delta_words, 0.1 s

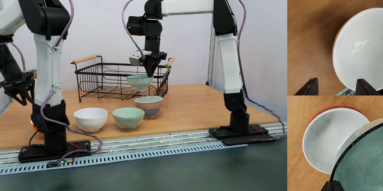R 27 187 994, -5 100 6, -77 -8 63, 2. L -390 252 841, 31 94 15, 93 -27 -26, 33. Camera 371, 0 26 96, 100 0 0

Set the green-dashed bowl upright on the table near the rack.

R left 69 up 4 away 2 tipaway 2 cw 11 tipleft 2 close 2 L right 0 tipaway 0 open 1
